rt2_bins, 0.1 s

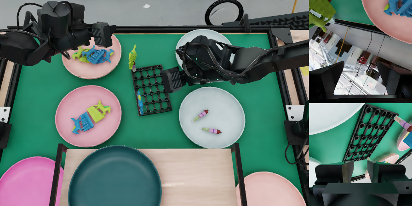R 152 -69 69, 28 65 -71, -50 73 47, 24. L 287 127 135, 64 -64 -42, 46 76 -46, 67. Camera -220 -14 749, 39 -1 -92, -1 -100 0

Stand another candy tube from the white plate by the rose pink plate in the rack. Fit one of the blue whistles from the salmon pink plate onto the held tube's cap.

0 125 124 128 126 136 119 178 127 130 126 130 138 137 36
